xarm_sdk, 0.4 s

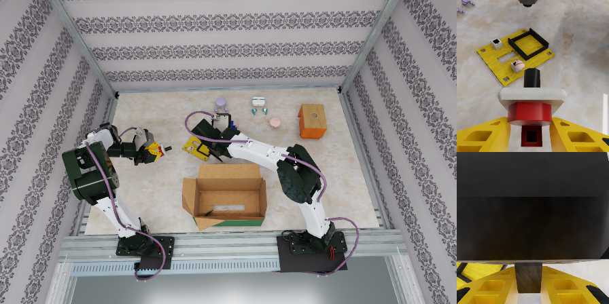R 387 31 128, 70 -4 -72, -5 -100 1, 15. L 341 283 107, 24 -82 -52, -95 -32 5, 29. Camera -151 2 956, 49 0 -87, -2 -100 -1
right.set_servo_cartesian([386.6, 30.9, 128.3, 179.2, -44.4, -2.5])
right.set_gripper_position(137)
left.set_servo_cartesian([341.0, 283.4, 107.4, 174.1, -58.4, -66.5])
left.set_gripper_position(263)

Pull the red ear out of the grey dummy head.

right.set_servo_cartesian([385.1, 31.7, 127.1, 179.3, -43.7, -1.7])
right.set_gripper_position(0)
left.set_servo_cartesian([291.5, 357.5, 64.5, 178.2, -63.3, -52.7])
left.set_gripper_position(0)
